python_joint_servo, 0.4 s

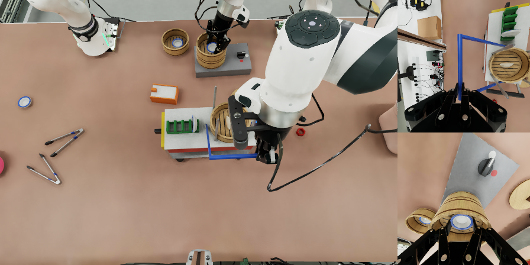R joints 54 40 38 -92 -36 103 -16, 105 73 120, 17 -30 -94, 86 51 0, 60. L joints -17 30 -19 -70 20 111 50, 682 178 365, 25 1 -97, -97 -4 -25, 13. Camera 829 27 933, -35 -2 -94, 0 100 -2
right.servo_j([0.939, 0.706, 0.667, -1.598, -0.622, 1.802, -0.277])
right.gripper.move(0.060)
left.servo_j([-0.297, 0.530, -0.337, -1.223, 0.354, 1.932, 0.870])
left.gripper.move(0.013)

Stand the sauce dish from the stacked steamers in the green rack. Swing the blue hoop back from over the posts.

right.gripper.move(0.020)
left.servo_j([-0.297, 0.522, -0.338, -1.230, 0.352, 1.932, 0.869])
left.gripper.move(0.045)
